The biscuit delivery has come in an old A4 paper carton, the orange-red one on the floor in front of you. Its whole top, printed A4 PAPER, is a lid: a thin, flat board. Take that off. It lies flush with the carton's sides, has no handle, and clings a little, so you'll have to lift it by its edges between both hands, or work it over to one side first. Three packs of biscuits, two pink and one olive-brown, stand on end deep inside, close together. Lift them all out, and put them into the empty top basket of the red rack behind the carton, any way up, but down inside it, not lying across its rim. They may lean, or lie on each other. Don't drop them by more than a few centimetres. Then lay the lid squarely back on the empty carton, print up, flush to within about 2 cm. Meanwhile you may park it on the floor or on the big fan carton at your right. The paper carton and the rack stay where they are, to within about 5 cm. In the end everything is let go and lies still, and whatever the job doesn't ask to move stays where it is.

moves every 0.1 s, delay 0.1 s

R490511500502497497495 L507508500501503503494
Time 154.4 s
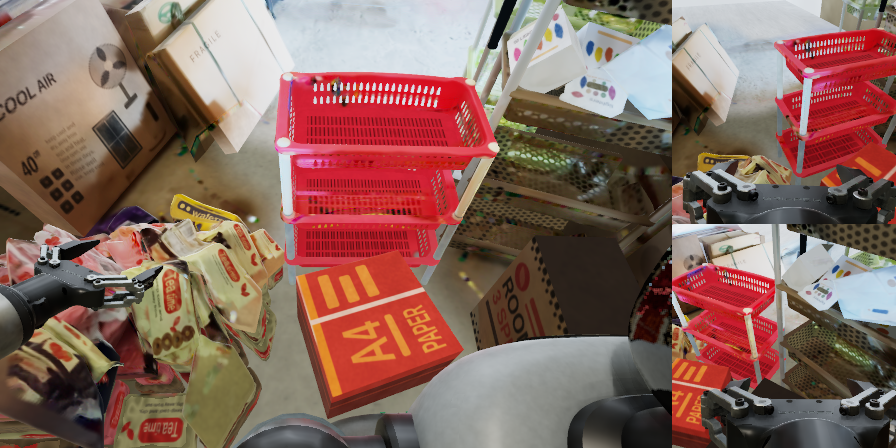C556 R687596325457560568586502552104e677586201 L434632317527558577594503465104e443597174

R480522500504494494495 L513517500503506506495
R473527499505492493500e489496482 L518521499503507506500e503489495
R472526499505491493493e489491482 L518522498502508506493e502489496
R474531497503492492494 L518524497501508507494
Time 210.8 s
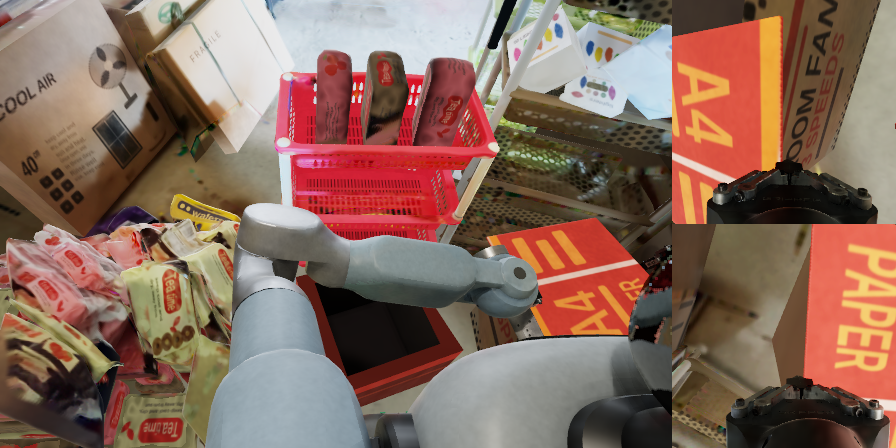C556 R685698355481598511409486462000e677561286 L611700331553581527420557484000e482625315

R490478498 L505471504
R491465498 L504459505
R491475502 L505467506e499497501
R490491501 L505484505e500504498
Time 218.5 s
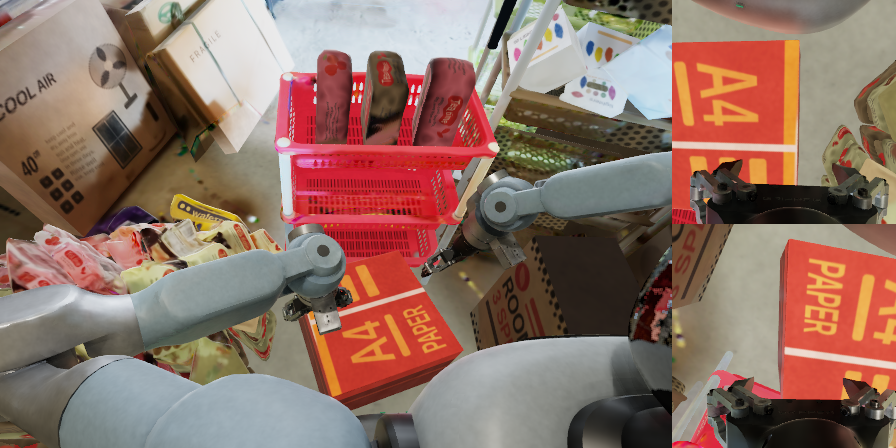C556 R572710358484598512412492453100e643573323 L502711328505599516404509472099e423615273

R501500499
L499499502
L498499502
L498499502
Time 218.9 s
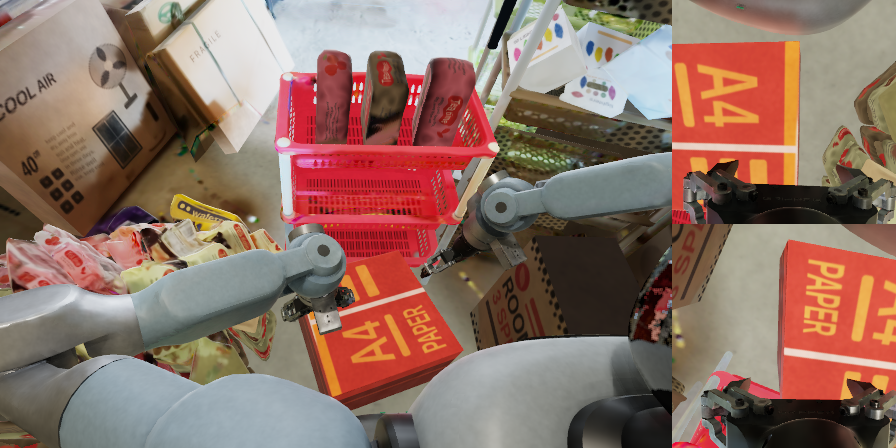C556 R572711357484598512412492453103e643573323 L502711328505599516404509472103e423615273

hold
hold
hold
hold
hold
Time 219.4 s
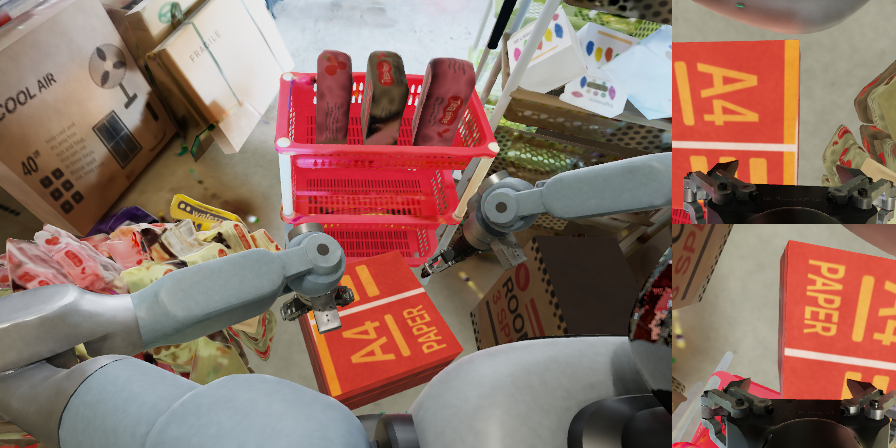C556 R572710357484598512412492453103e643573323 L502711328505599516404509472103e423615273

hold
hold
hold
hold
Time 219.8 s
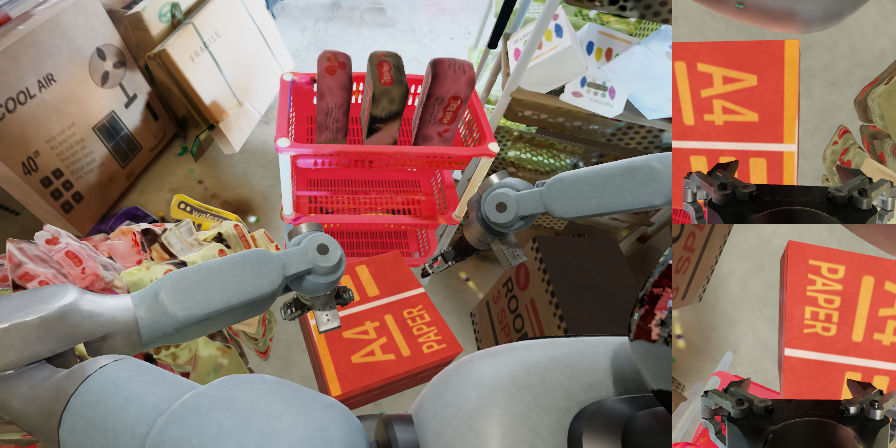C556 R572710357484598512412492453103e643573323 L502711328505599516404509472103e423615273

hold
hold
hold
hold
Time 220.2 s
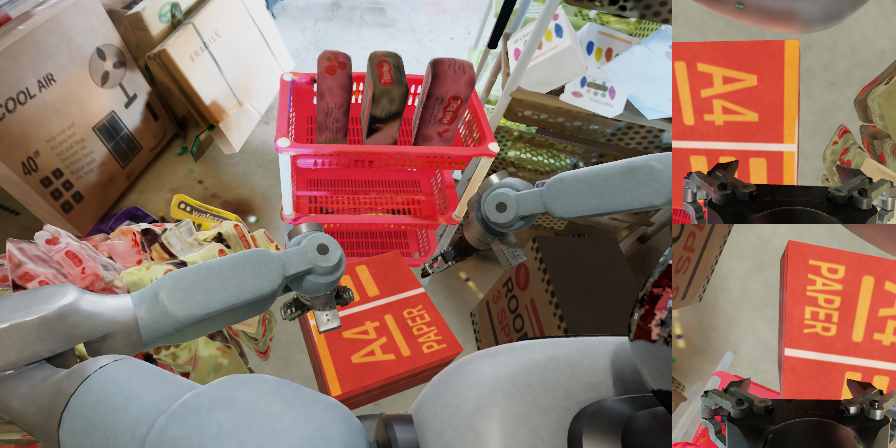C556 R572710357484598512412492453103e643573323 L502711328505599516404509472103e423615273

hold
hold
hold
hold
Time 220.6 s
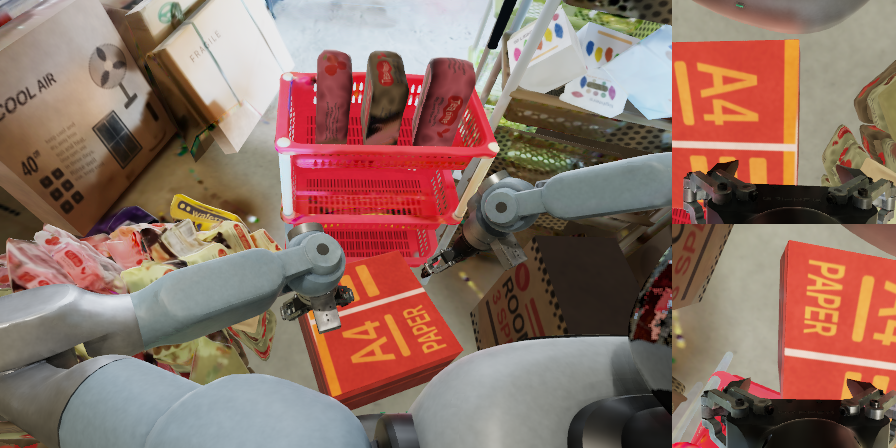C556 R572710357484598512412492453103e643573323 L502711328505599516404509472103e423615273

done
